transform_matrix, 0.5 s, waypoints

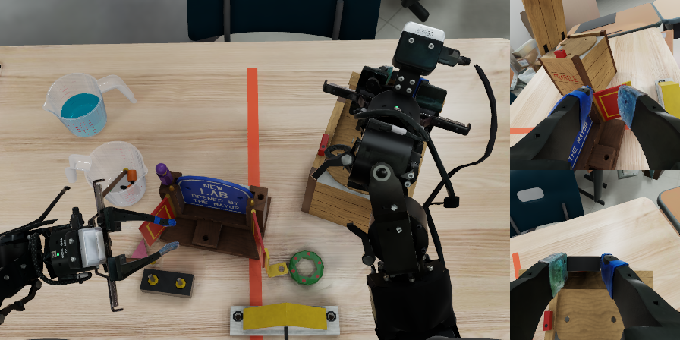R 390 -182 308, 82 -31 -49, -35 -94 0, 26. L 222 106 201, 19 -98 -5, -93 -17 -32, 22. Camera 1 2 865, 43 0 -90, 0 -100 0
right matrix: 0.456 -0.349 0.819 0.390 -0.168 -0.937 -0.306 -0.182 0.874 0.002 -0.486 0.308; gripper: 0.026
left matrix: -0.308 -0.931 0.194 0.222 -0.110 -0.167 -0.980 0.106 0.945 -0.323 -0.050 0.201; gripper: 0.022

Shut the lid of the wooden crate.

right matrix: 0.409 -0.346 0.845 0.338 -0.152 -0.938 -0.310 -0.163 0.900 -0.002 -0.437 0.276; gripper: 0.022
left matrix: -0.309 -0.931 0.193 0.222 -0.109 -0.167 -0.980 0.106 0.945 -0.323 -0.050 0.201; gripper: 0.023
